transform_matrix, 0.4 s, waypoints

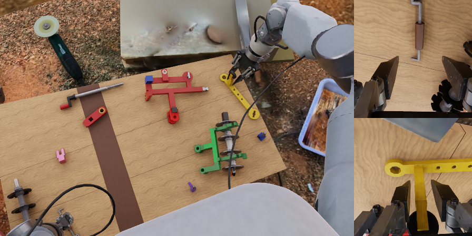R 496 -345 158, -13 48 -87, -97 -26 1, 28. L 239 328 187, 24 7 -97, -28 96 0, 55. Camera 101 9 1213, 30 -11 -95, -35 -94 0
right matrix: 0.220 -0.967 -0.132 0.496 -0.840 -0.256 0.479 -0.345 -0.497 0.005 -0.868 0.158; gripper: 0.028
left matrix: -0.929 -0.279 0.244 0.239 -0.270 0.960 0.071 0.328 -0.255 0.000 -0.967 0.187; gripper: 0.055

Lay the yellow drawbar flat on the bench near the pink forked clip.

right matrix: 0.213 -0.969 -0.124 0.496 -0.841 -0.247 0.482 -0.343 -0.498 0.001 -0.867 0.156; gripper: 0.000
left matrix: -0.928 -0.279 0.245 0.239 -0.270 0.960 0.071 0.328 -0.255 0.000 -0.967 0.187
